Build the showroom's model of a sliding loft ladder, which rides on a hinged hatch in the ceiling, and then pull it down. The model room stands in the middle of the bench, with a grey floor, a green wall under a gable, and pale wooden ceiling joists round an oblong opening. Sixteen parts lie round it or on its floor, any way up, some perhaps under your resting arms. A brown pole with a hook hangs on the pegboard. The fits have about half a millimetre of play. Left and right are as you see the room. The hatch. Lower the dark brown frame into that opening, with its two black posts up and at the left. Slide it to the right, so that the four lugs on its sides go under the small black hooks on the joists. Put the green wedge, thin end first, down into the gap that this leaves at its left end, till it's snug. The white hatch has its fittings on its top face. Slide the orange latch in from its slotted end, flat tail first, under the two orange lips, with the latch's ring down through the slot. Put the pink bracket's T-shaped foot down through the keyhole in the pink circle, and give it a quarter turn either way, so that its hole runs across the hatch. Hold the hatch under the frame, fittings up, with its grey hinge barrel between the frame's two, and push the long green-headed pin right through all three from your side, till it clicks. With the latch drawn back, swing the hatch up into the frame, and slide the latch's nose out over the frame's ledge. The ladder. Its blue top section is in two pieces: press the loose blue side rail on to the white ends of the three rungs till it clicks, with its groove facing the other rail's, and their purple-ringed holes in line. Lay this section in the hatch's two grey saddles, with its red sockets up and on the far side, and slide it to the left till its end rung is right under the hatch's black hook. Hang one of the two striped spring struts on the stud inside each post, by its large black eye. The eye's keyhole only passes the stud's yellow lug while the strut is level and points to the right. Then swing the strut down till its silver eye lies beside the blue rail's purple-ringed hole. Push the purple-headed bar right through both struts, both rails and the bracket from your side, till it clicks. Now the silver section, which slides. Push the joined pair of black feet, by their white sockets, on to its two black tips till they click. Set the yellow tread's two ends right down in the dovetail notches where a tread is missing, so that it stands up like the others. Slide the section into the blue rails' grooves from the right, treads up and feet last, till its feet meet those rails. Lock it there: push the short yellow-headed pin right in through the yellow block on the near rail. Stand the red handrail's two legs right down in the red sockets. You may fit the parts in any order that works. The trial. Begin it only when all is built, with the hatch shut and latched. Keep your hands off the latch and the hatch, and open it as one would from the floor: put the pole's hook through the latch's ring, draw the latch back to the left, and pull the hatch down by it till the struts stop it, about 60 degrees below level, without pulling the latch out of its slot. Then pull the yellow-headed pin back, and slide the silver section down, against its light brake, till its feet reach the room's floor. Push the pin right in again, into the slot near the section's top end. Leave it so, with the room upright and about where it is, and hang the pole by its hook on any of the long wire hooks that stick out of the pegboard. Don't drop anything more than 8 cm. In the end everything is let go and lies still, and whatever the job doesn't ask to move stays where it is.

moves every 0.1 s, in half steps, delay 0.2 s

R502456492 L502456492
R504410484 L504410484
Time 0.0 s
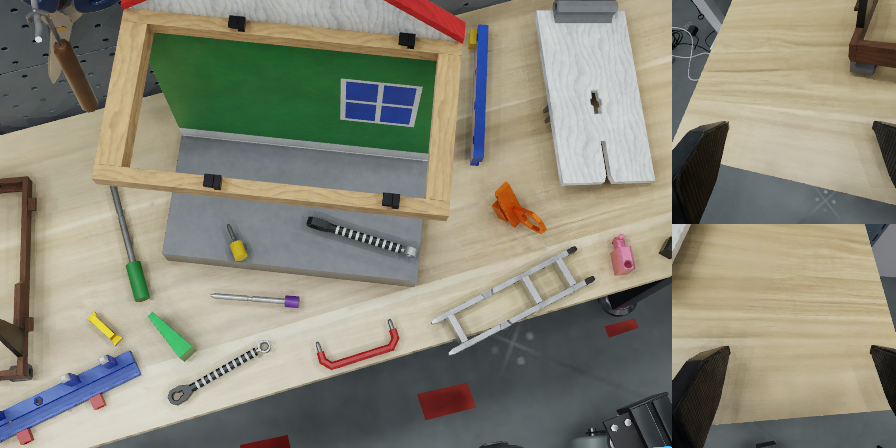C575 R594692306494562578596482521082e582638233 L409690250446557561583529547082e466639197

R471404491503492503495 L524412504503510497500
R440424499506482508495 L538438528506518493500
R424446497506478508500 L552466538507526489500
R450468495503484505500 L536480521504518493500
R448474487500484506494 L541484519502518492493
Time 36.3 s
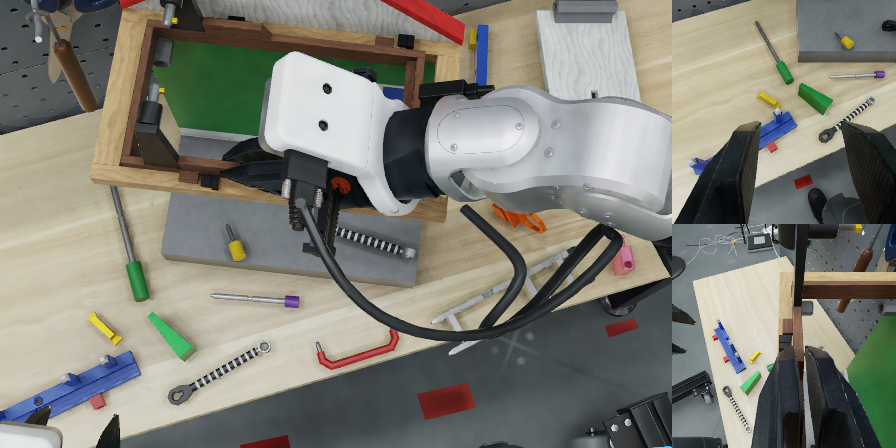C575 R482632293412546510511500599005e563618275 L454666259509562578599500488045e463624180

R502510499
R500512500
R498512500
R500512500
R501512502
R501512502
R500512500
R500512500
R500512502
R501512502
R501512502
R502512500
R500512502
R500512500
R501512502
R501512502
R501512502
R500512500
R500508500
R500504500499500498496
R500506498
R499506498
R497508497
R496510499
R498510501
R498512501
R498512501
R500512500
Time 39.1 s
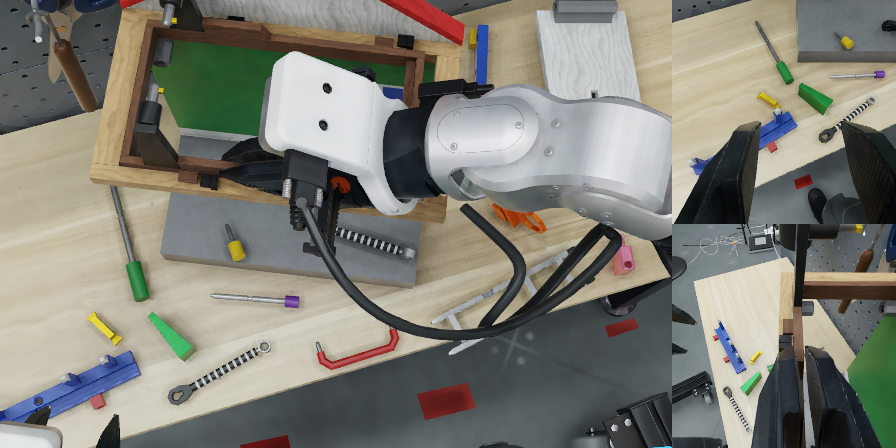C575 R482632293411545509510500599005e563618275 L454666259509562578599500488045e463624180

R502512499
R502512499
R500512500
R498514500
R500514500
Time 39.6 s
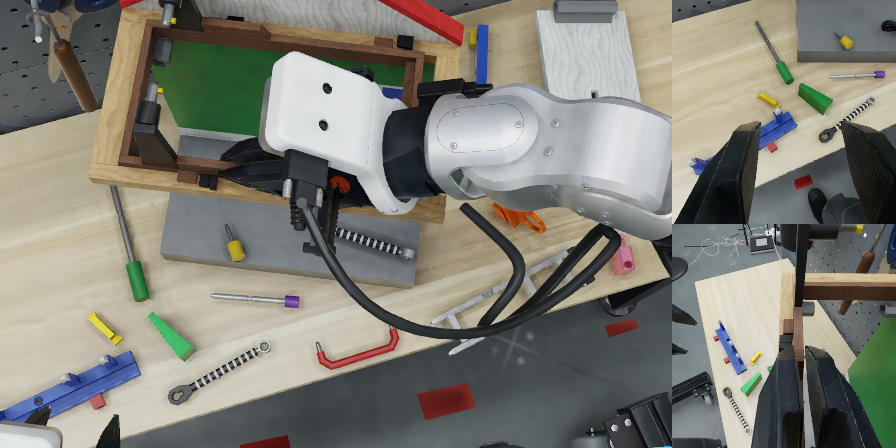C575 R482632293411545509510500600005e563618275 L454666259509562578599500488045e463624180

R500514500
R500514500
R501514502
R501514502
R500514500
R500512500
R500512500
R502514500
R502514500
R502514500
R500514500
R500514500
R501514502
R501514502
R500512500
R500510498497500495496
R500510500497500495496
R500510500497500495496
R500510498
R500510498
R500510498
R500510500
R500510498
R500510500
R500510498
R500510500
R500510498
R500510498
R500510498
R500510500
R500510500
R500508500
R498506500500500494496
R500506500500500494496
R500506500
R498506500
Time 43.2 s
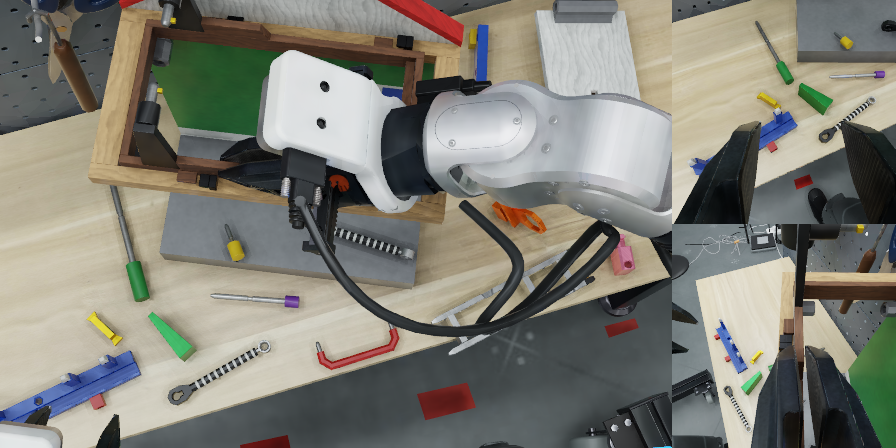C575 R482632293412546508509500600005e563618275 L454666259509562578599500488045e463624180

R498506500
R500506500
R500506500
R500506500
R498506500
R498506500
R500506500
R500506500
R498506500
R498506500
R500506500
R500506500
R500504500
R500500500500500500496
R500500500500500500514
R499502498500500500505
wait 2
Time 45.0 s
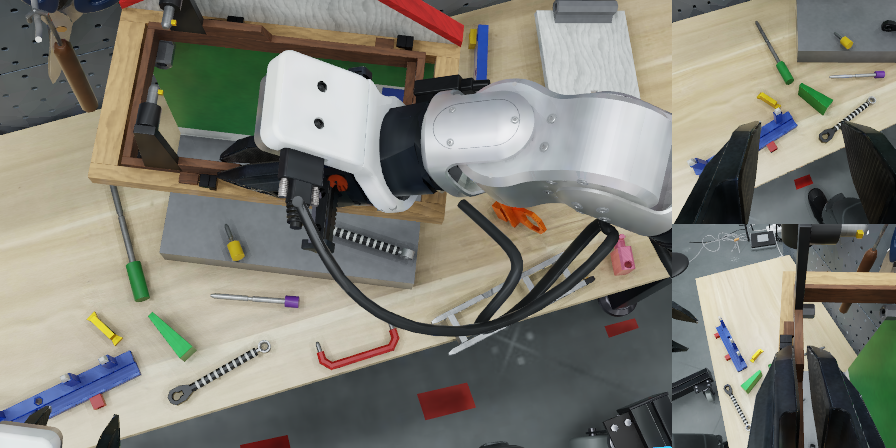C575 R482632292412546508509500600013e562618275 L454666259509562578599500488045e463624180

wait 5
R502498500
hold
hold
R501496502
R501496502
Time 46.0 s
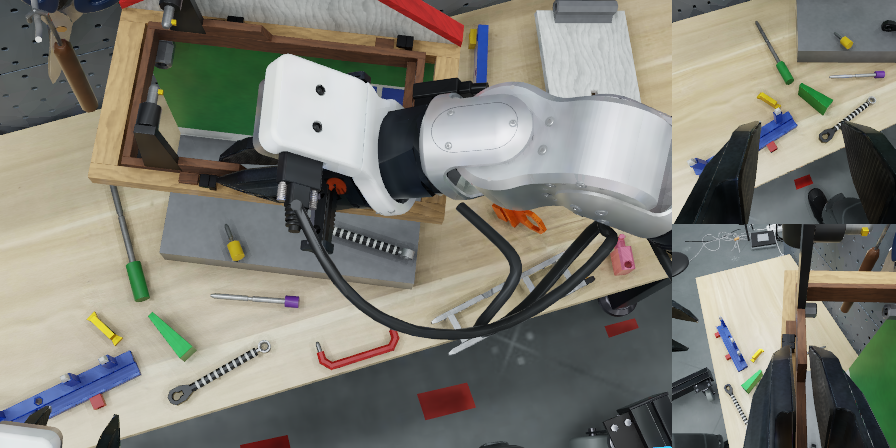C575 R482632292412547508509500600010e562618275 L454666259509562578599500488045e463624180

R500496502
R500496500
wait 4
R500498500500500502490
R500498500500500502490
R500500500500500500495
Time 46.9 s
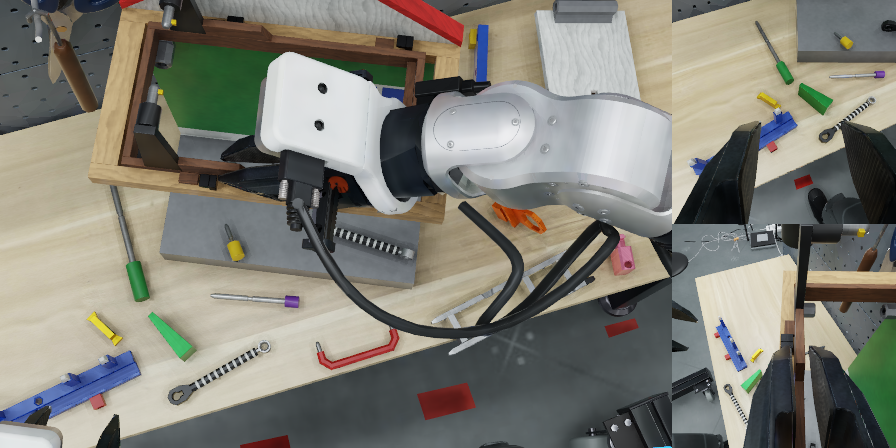C575 R482632292412547508510500600007e563618275 L454666259509562578599500488045e463624180

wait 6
R504500499
R511500499
R513502497
R515502498
R511502499
R506502500
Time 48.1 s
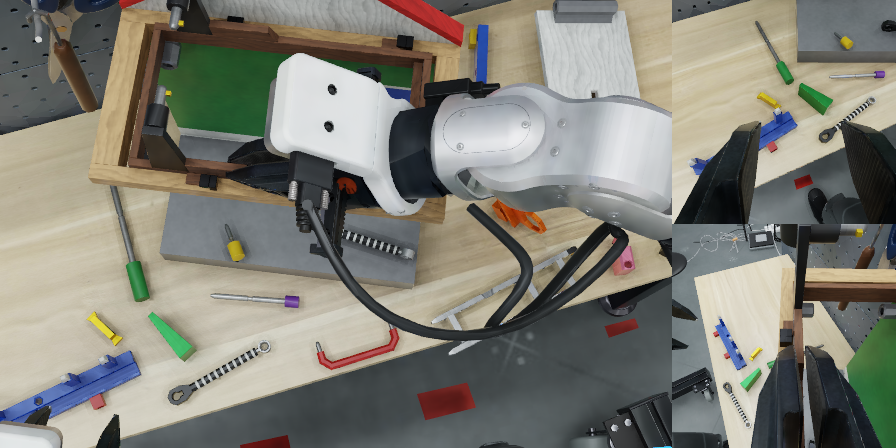C575 R484632292412546509510500600005e564618275 L454666259509562578599500488045e463624180

R504502501
R504502501
R504502501
R504502501
R504502501
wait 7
R501502502500500500514
R501502502500500500512
R500502502500500500508
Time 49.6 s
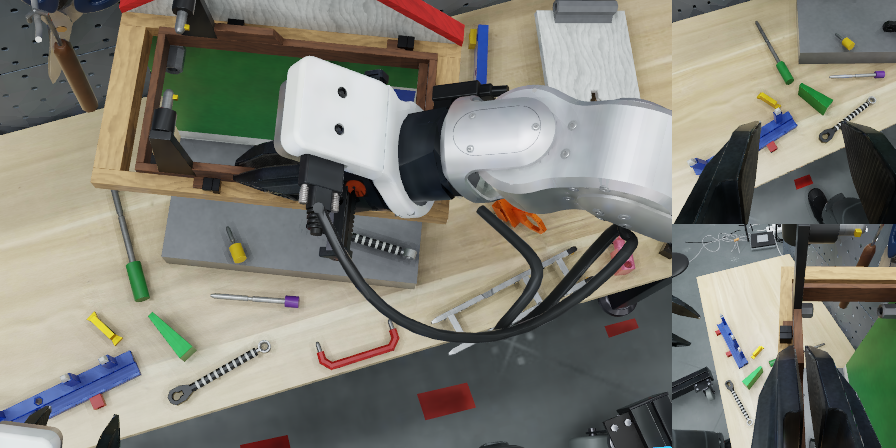C575 R484632292412546508509500600007e565618275 L454666259509562578599500488045e463624180

R495502497
R495500497
R497500497
hold
hold
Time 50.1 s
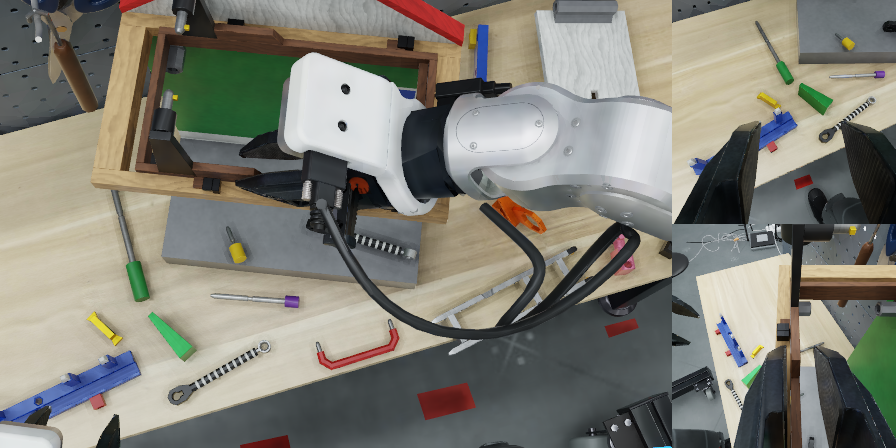C575 R485632292412546508510500600015e565618275 L454666259509562578599500488045e463624181

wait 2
R504498499 L497502505500494500500
R511494499 L494502509499488498500
R515492498 L493504513497484497500
R515488498 L497504512495482495500
R514490495 L498506510497484495500
R509494496 L503504505499492496500
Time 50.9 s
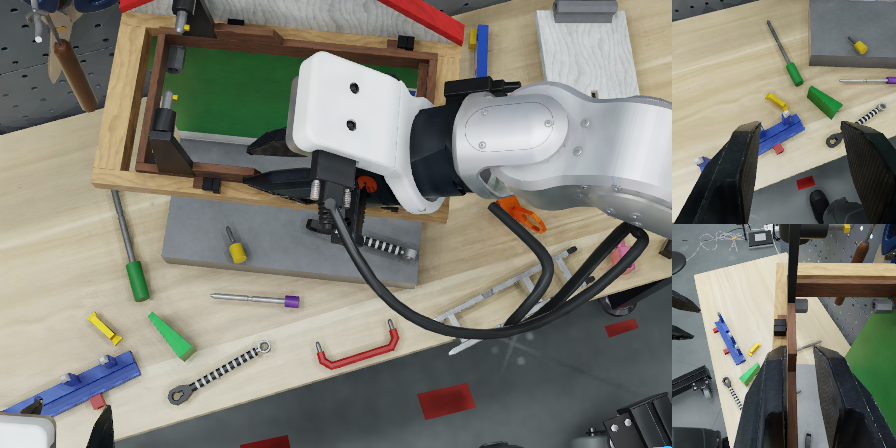C575 R486631293412547509510499599015e566618274 L452666260504563578600501495045e463626182

R505498495 L503502503
R503498497 L504500501
L504500501
hold
L503500503
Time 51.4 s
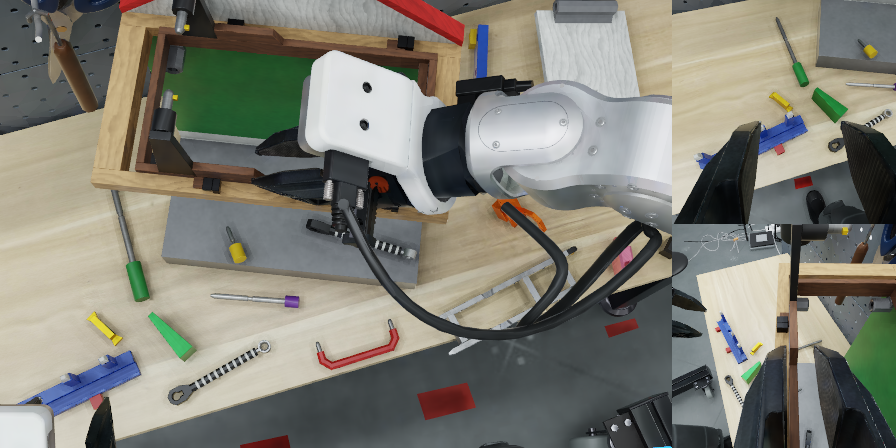C575 R487630292412546509510499600015e568617274 L452667261501563577600499500045e463627183

hold
hold
hold
hold
Le480478499
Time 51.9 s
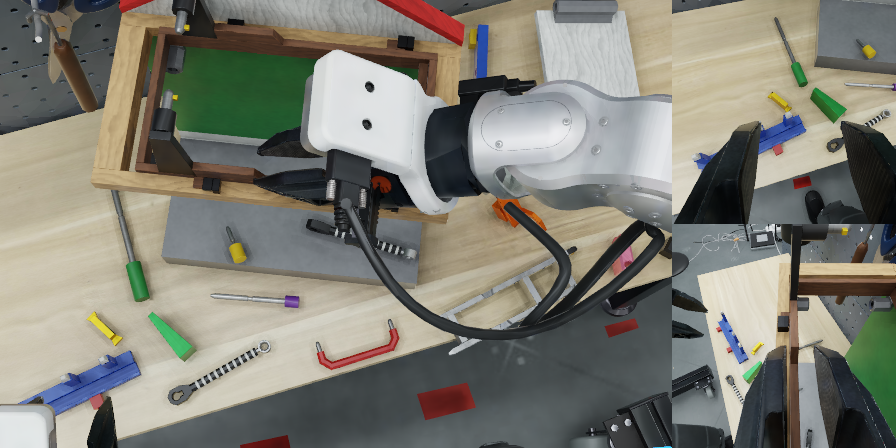C575 R487630292412546509510500600015e568617274 L452667261501563577600499500045e463627183

Le459456498
Le448442503
hold
hold
L495502497
L495502497
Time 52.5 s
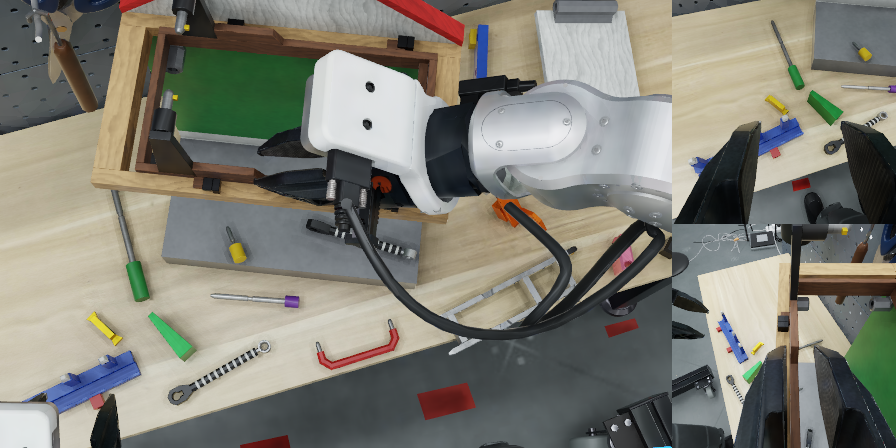C575 R488630292412546509510500600015e568617274 L453666262502562578600498499045e457621183

hold
hold
hold
hold
hold
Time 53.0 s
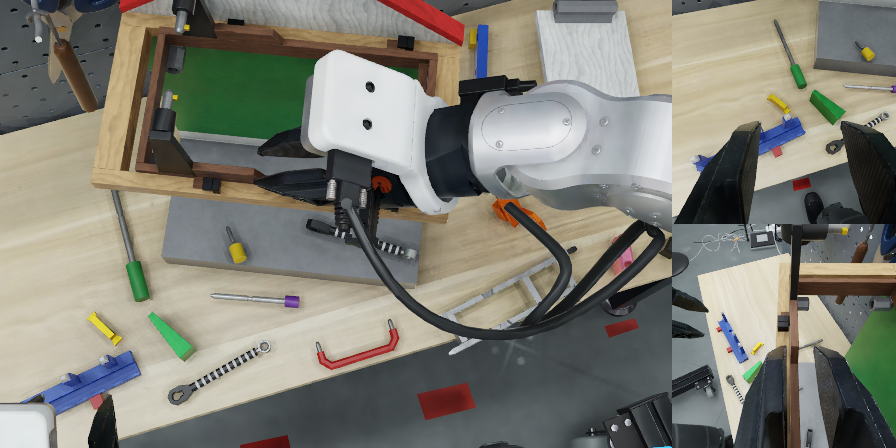C575 R488630292412546509510500600015e568617274 L452667261501563578600498500045e456620183

hold
R513494499 L497506505494486499500
R523488498 L495512511488472497500
R547484502499502506500 L502516509485470494500
R564482506497502512500 L508518500481476493500
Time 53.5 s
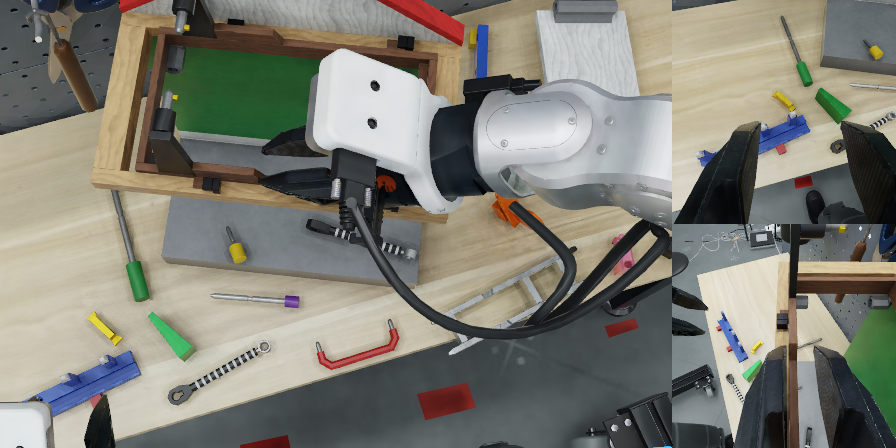C575 R490630292412547509510500599015e571617273 L451667262495565576600499508045e456621184

R574476509497502518500 L509520496481478493500
R542474505500498516500 L511512499489486495500
R536462513504500516505 L515514500489486495493
R544456523506504516505 L516514502488484497493
R561454534506510516500 L520516503487482495500
